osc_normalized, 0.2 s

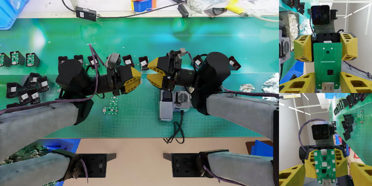R 292 -41 193, 22 98 -2, -5 -1 -100, 57. L 266 3 197, 19 -98 -2, 4 -1 100, 30. Camera 57 -3 561, 40 0 -92, 0 -100 0

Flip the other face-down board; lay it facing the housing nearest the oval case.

[0.001, -0.002, -0.001, 0.000, 0.000, 0.000, -0.23, 0.000, 0.000, 0.000, 0.000, 0.000, 0.000, 0.50]
